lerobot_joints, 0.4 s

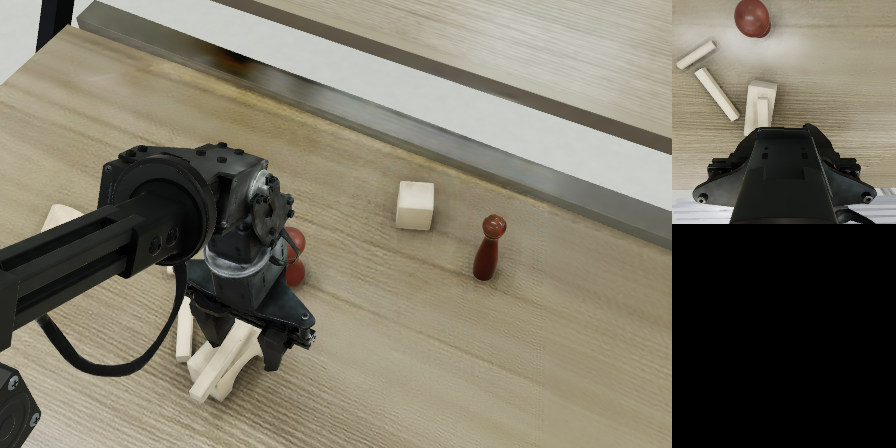R joints 4 0 35 -1 58 4, 249 12 77, -5 -2 -100, 0 -100 2, 33. Camera 13 -172 593, 54 27 -80, 44 -90 0
{"j1.pos": 3.7, "j2.pos": -0.1, "j3.pos": 34.6, "j4.pos": -1.1, "j5.pos": 58.1, "j6.pos": 3.8, "grip.pos": 66}

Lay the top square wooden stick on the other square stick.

{"j1.pos": 7.4, "j2.pos": -0.1, "j3.pos": 36.6, "j4.pos": -0.3, "j5.pos": 54.5, "j6.pos": 8.2, "grip.pos": 63}
